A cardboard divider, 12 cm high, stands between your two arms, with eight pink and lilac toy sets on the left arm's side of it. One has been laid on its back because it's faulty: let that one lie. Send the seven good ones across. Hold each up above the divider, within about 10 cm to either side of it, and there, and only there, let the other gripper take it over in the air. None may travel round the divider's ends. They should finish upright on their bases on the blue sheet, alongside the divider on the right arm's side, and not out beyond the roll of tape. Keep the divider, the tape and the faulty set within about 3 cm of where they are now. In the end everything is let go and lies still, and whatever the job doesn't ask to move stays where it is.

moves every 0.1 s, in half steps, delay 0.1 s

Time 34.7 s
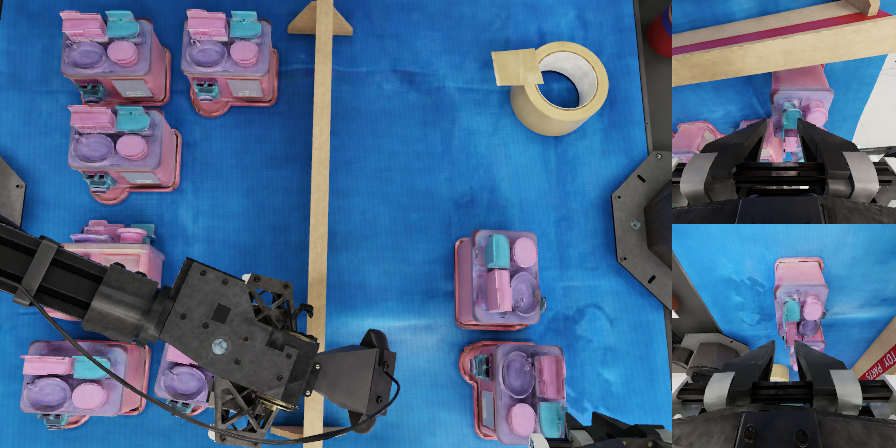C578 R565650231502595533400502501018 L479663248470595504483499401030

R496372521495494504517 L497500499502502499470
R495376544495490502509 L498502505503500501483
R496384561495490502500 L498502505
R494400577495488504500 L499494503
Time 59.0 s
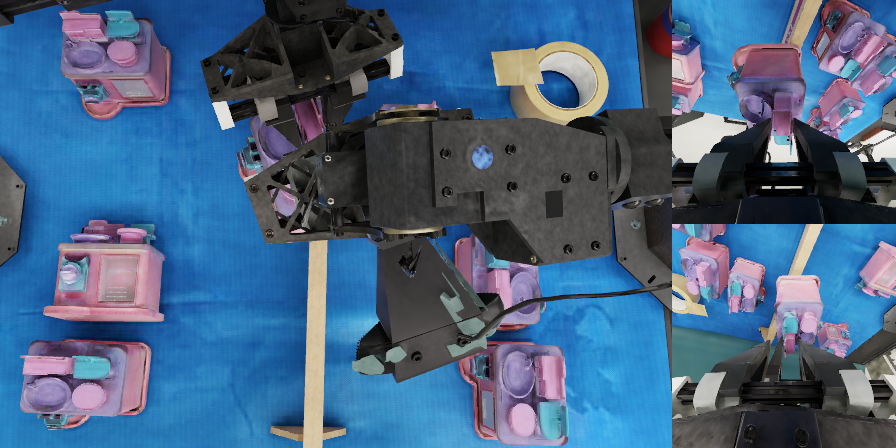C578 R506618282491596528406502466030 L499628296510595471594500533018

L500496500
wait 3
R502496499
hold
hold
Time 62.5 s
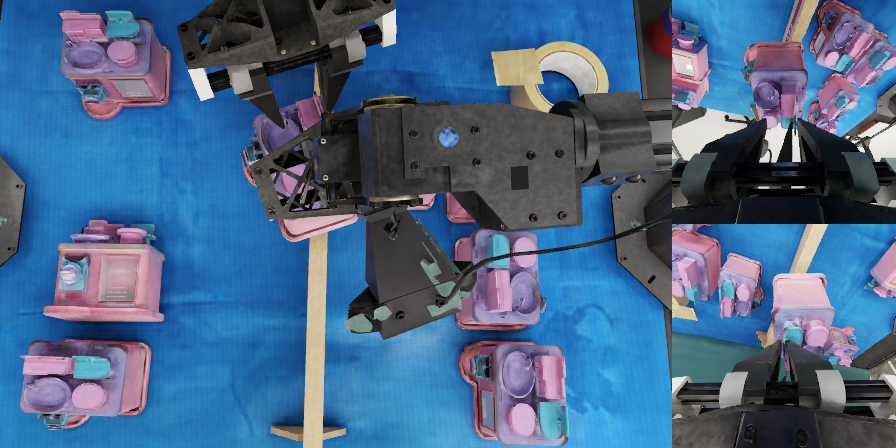C578 R506630288491596528406501466002 L493619301512595472594498534030

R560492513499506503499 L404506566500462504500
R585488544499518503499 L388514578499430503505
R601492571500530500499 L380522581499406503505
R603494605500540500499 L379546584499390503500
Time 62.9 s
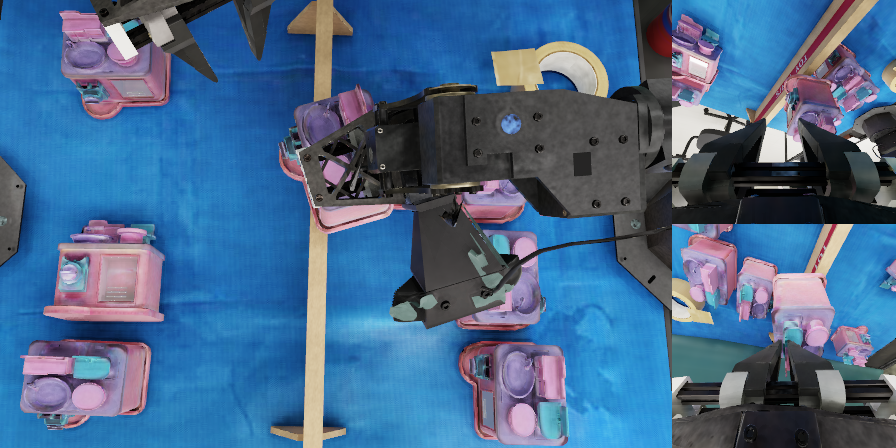C578 R519629294493596528403501475002 L476618312522595477576498565034

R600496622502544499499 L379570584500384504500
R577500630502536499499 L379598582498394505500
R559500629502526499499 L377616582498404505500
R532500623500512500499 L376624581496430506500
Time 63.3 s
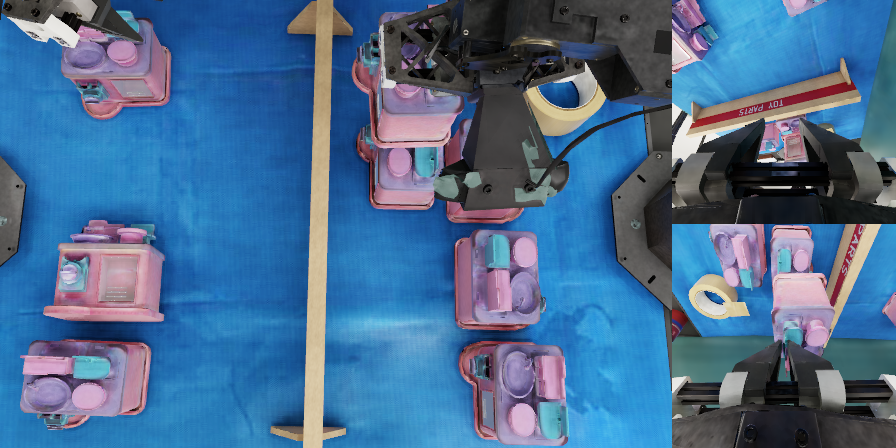C578 R534629319501596529400501499002 L452631327533595498513498599034

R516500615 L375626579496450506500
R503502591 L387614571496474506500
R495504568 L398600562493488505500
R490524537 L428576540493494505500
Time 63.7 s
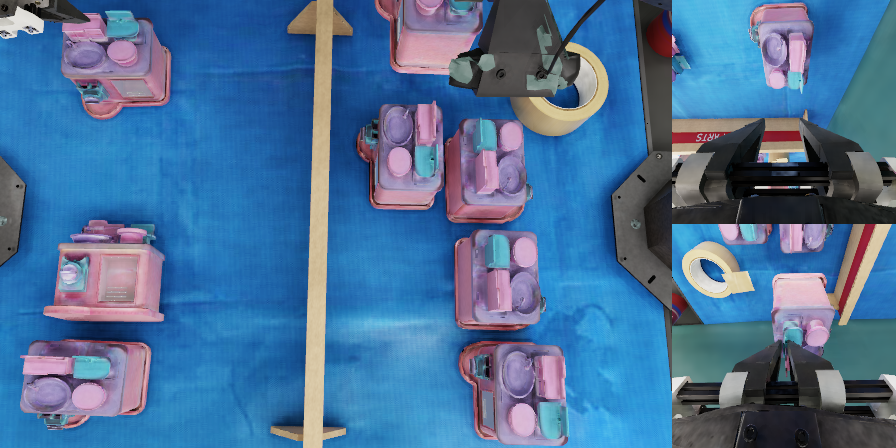C578 R536628334501596529400500501002 L433646340532595505497496600034

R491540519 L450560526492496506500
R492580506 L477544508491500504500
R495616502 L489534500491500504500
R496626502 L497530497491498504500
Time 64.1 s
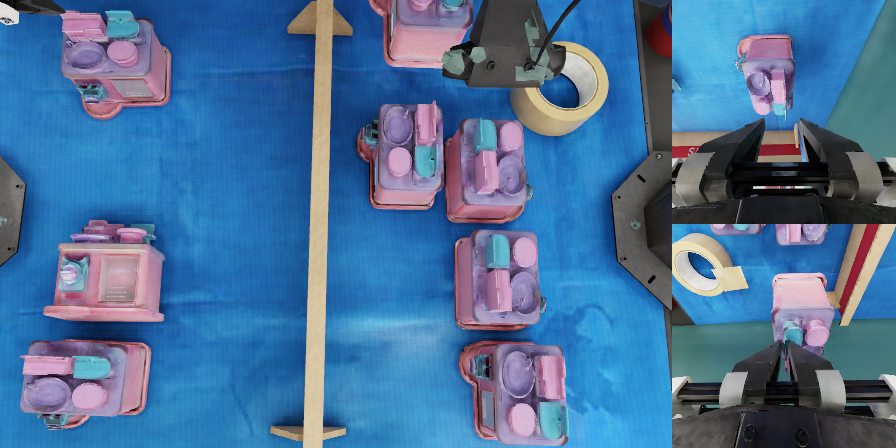C578 R535641336499596529400499500002 L429649343533594505496496600034

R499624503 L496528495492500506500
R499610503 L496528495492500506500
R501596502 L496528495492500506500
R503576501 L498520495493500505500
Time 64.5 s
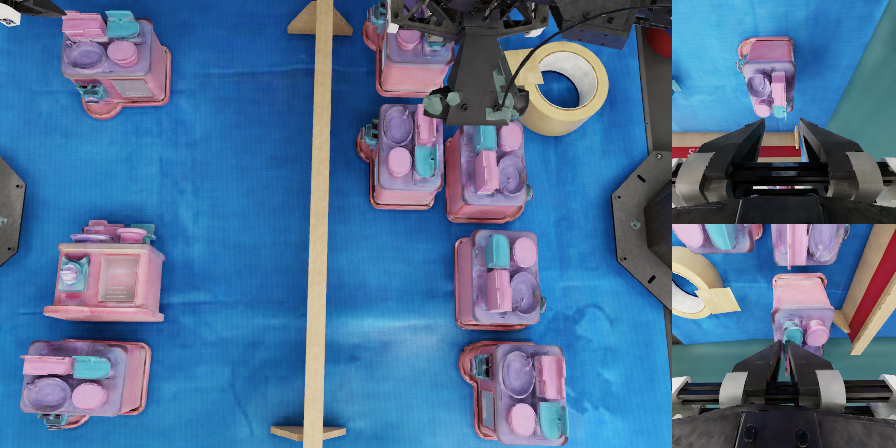C578 R535657335499596529400499500002 L428651343531595502496499600034

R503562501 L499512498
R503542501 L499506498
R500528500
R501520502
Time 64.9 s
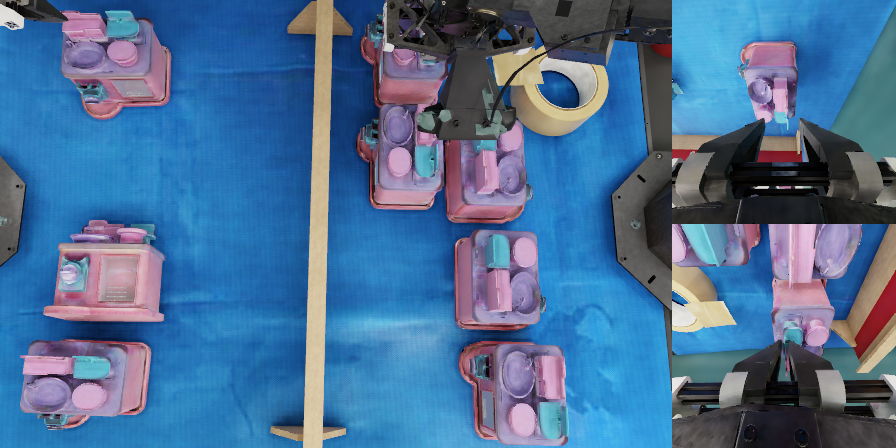C578 R535662335499596529400499499002 L428652342530595501497500600034

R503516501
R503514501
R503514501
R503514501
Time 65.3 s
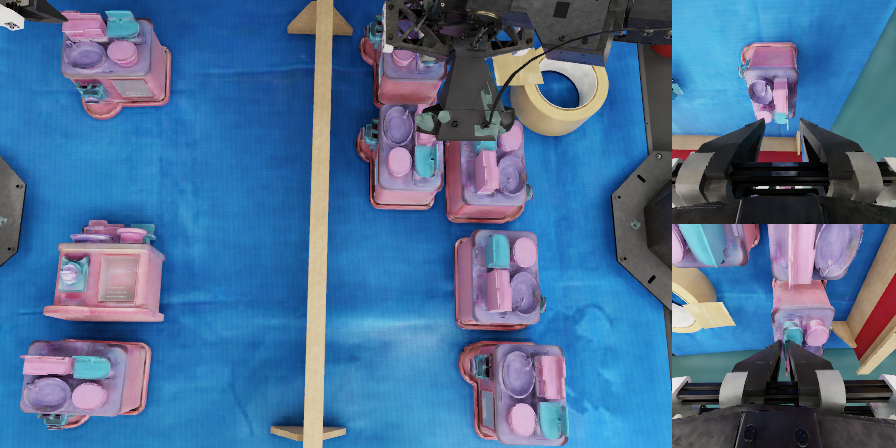C578 R535663335500596529400500499002 L428653342530595501496500600034

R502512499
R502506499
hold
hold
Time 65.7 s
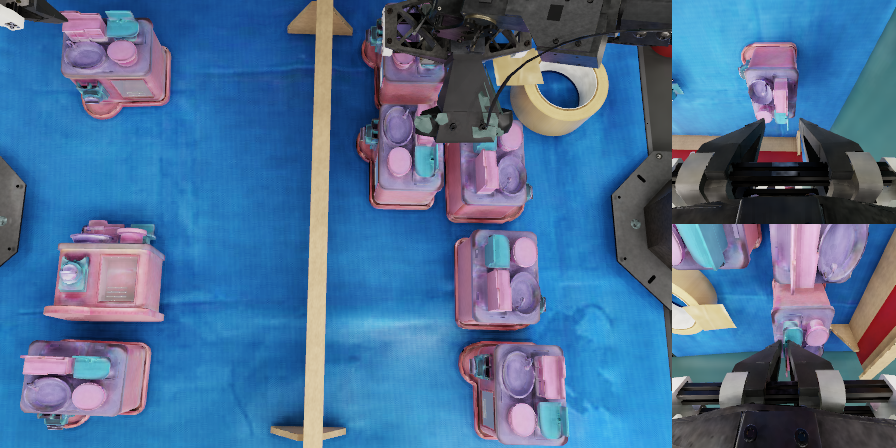C578 R536664335500596529400501499002 L428653342530595501496500600034

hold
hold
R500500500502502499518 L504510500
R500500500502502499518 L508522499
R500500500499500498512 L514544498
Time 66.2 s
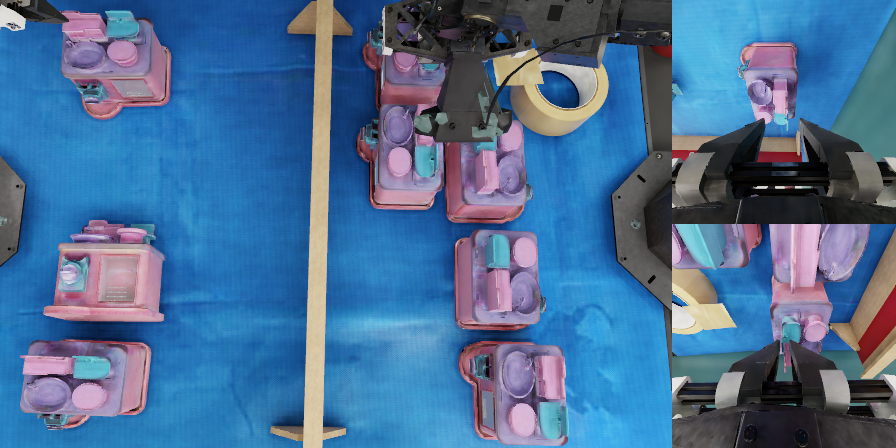C578 R536664336501596530400501500018 L429655343530595501496500600034

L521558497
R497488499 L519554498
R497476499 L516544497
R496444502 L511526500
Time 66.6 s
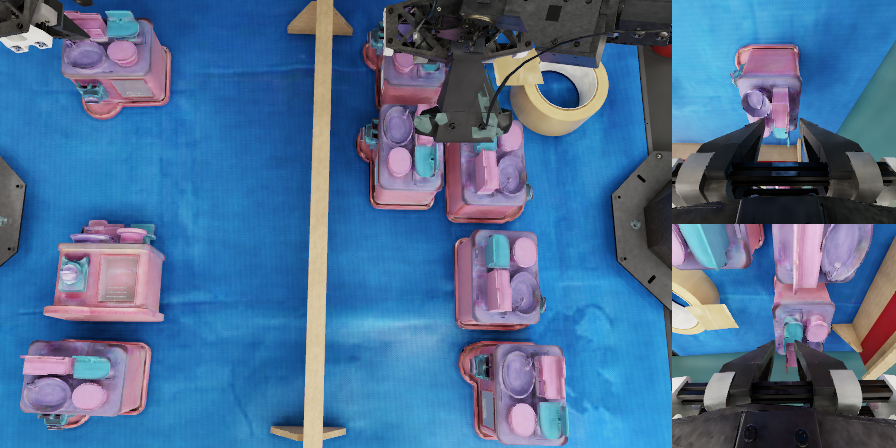C578 R536663336503596528400503500018 L432664343530595501496500600034

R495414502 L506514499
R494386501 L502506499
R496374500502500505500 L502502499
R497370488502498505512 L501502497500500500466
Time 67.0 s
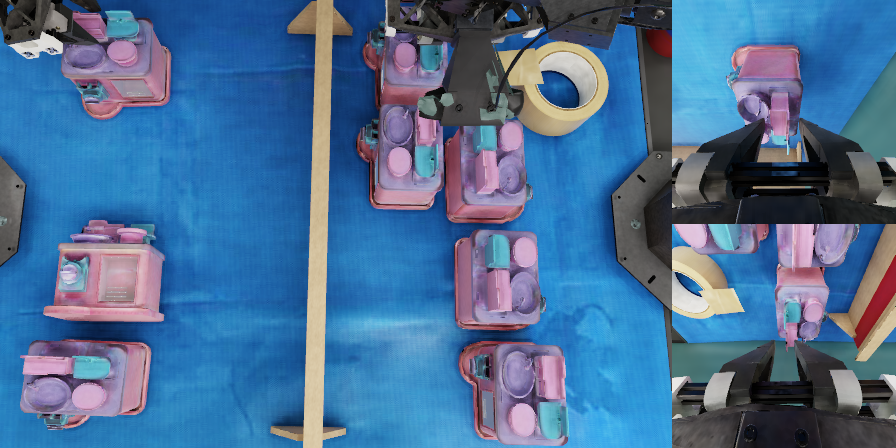C578 R536650336504596528400504501018 L432665343530595501495500600034

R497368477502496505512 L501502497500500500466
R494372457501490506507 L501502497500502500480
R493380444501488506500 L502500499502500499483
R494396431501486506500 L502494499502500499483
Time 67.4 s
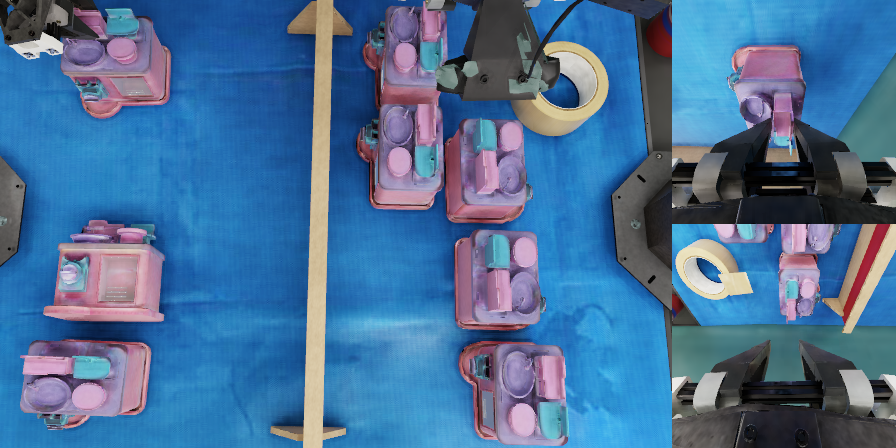C578 R535628330503596529400504497030 L432665343530595502495500600018

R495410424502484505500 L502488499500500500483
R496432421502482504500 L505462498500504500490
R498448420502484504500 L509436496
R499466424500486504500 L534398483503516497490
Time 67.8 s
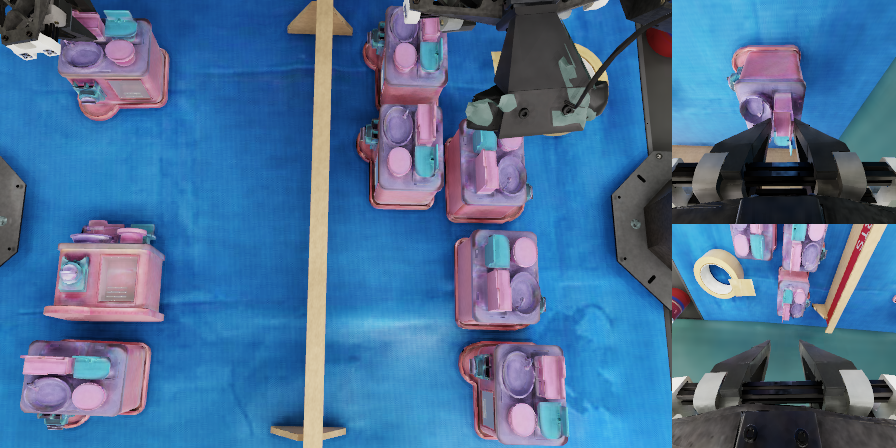C578 R535620318501596529401504488030 L432662341529596499497502600018

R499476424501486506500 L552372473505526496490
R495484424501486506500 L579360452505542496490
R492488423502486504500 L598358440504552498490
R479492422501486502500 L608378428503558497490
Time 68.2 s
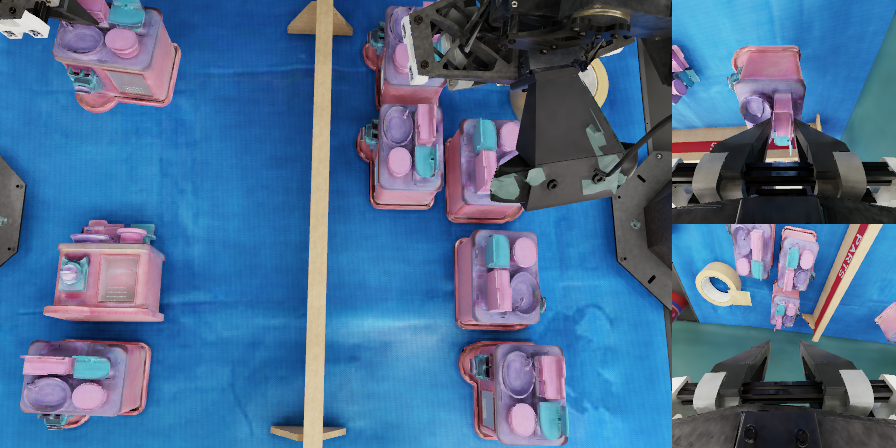C578 R533618303496596529402502479030 L447638332529595492524501597018

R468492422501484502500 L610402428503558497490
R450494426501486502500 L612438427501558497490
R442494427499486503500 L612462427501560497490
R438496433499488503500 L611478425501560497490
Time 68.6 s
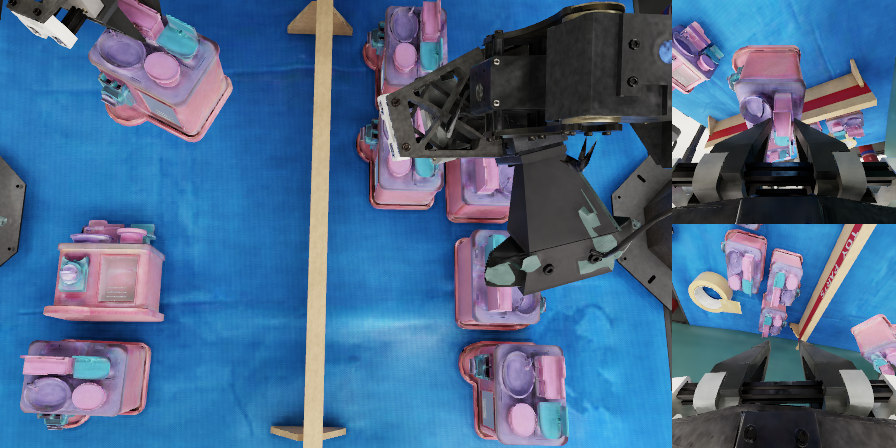C578 R525618291493596529404502471030 L466630318523595482558501582018

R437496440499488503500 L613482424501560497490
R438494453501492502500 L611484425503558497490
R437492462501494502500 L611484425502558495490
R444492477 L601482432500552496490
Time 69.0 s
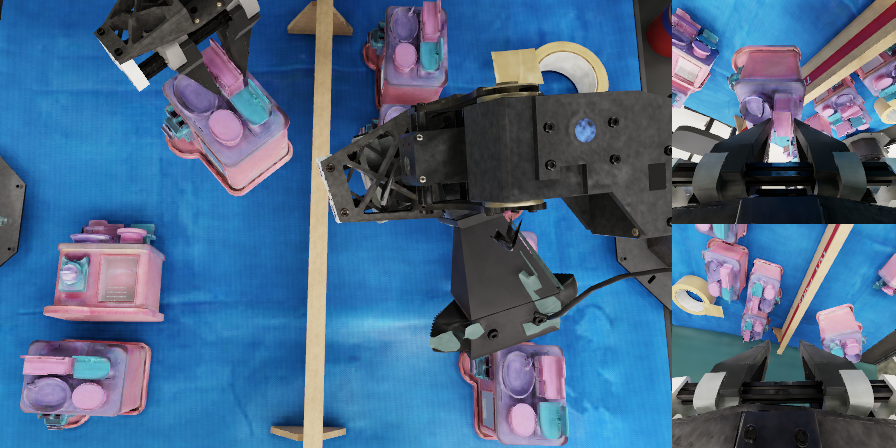C578 R514618284493596529405502467030 L486630305515596475583502556018

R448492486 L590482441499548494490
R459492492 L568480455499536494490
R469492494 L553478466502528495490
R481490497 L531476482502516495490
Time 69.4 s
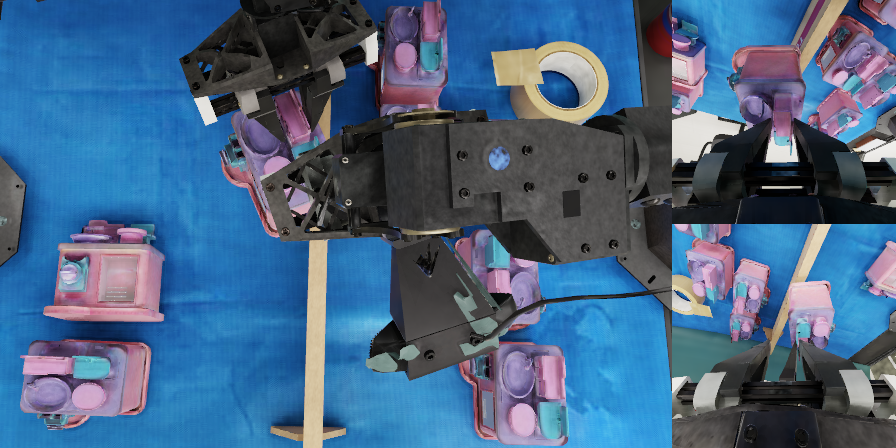C578 R508619282493595529406503467030 L497631297509595471593502537018

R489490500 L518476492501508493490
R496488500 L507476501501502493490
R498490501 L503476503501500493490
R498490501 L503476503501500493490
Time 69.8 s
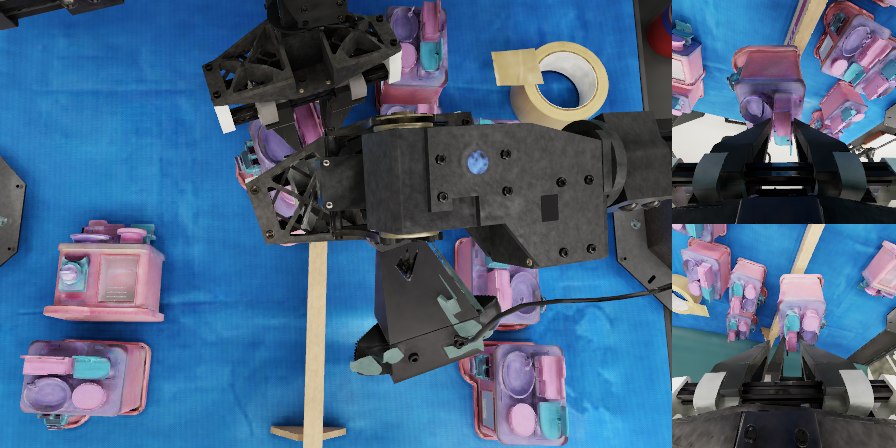C578 R506618282493596529406503467030 L498631296508595471594502534018

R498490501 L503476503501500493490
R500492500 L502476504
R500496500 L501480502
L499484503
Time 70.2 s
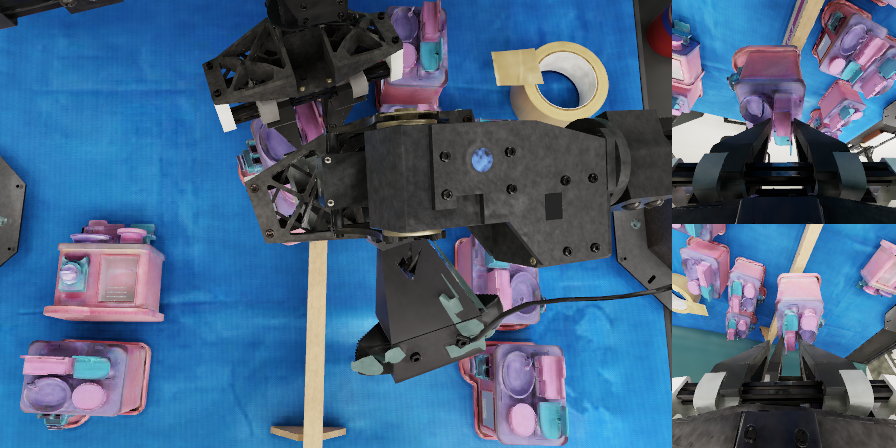C578 R506618282492595529406502467030 L499630296509595471594501534018

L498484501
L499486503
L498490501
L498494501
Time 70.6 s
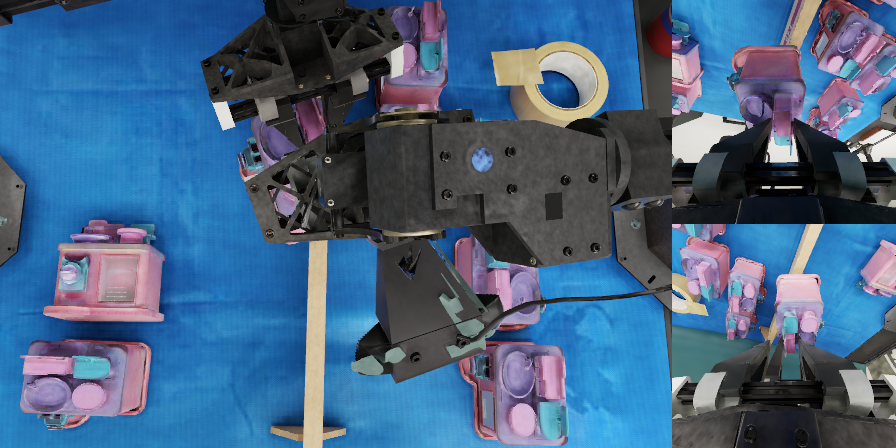C578 R506618282492595529406502467030 L499628296510595472594500534018

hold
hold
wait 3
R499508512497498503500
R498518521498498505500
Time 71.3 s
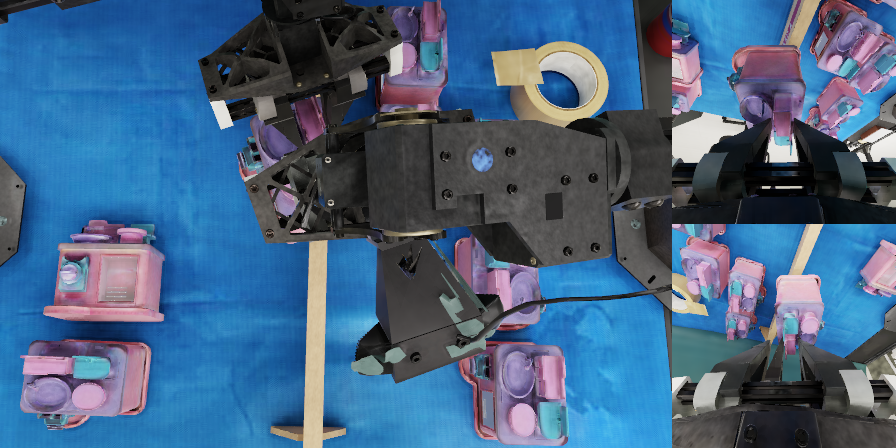C578 R505618282490595528406500465030 L499628296511595472594499534018

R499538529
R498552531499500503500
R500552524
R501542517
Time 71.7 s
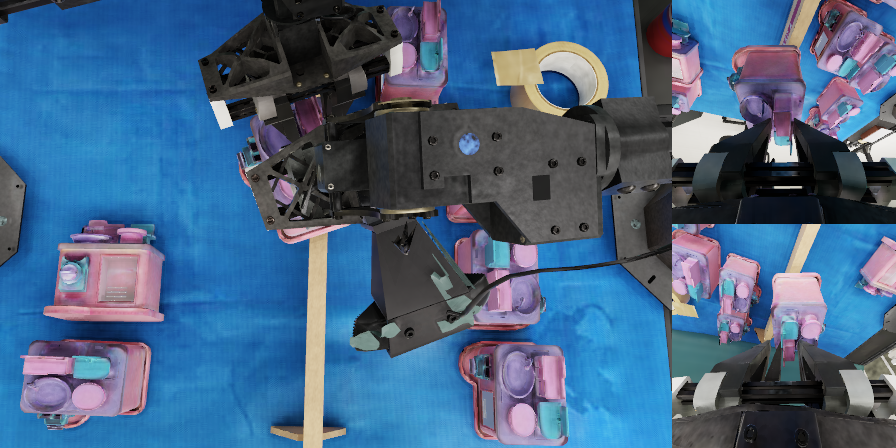C578 R504626287488595528407498464030 L499628296511595472594499534018

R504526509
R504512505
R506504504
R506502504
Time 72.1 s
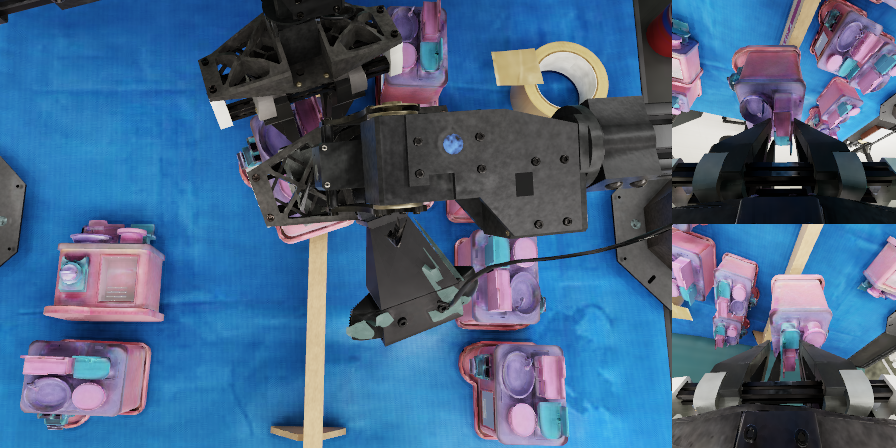C578 R504629287488595527407498464030 L499628296511595472594499534018

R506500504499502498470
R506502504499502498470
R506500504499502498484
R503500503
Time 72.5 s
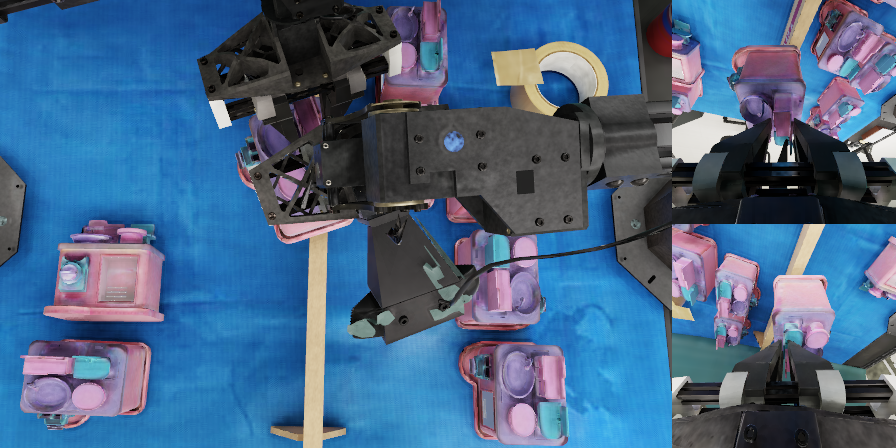C578 R505629287488596527407499464002 L499628296511595472594500534018

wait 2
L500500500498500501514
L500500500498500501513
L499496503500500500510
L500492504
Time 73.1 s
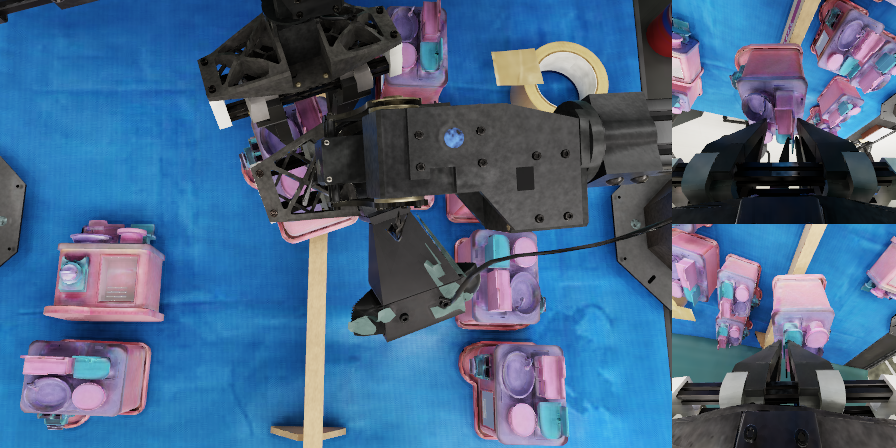C578 R505629288489596527406499465002 L499627296510595471594500534030

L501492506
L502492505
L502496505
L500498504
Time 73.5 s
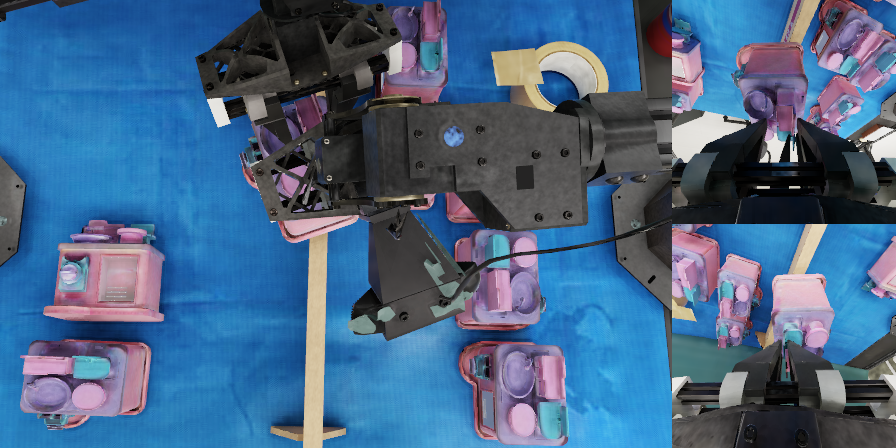C578 R505629288489596527406499465002 L499626296511595471594499533030

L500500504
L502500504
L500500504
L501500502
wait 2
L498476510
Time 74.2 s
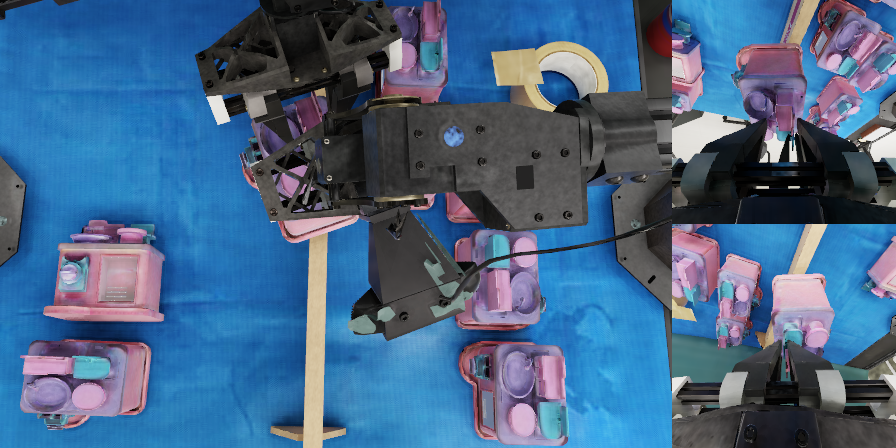C578 R505629288489596527406499465002 L499626296511595472594499533030

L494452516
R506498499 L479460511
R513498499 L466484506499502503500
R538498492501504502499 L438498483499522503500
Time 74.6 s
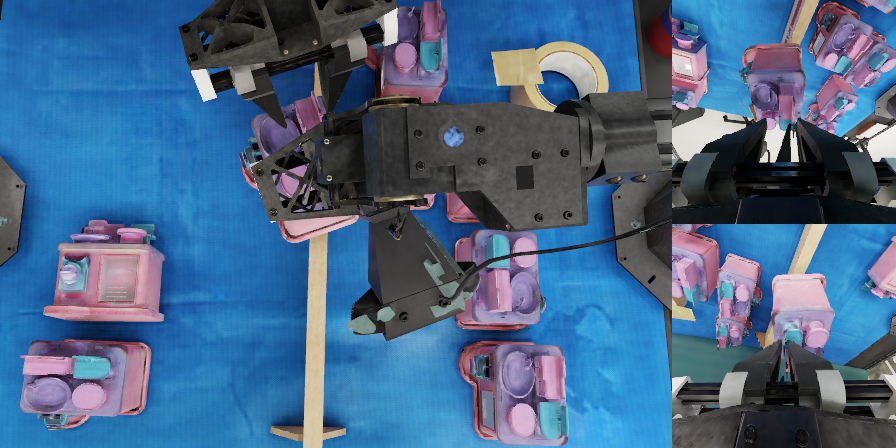C578 R506629288490596527406500465002 L494619298511595472595499532030

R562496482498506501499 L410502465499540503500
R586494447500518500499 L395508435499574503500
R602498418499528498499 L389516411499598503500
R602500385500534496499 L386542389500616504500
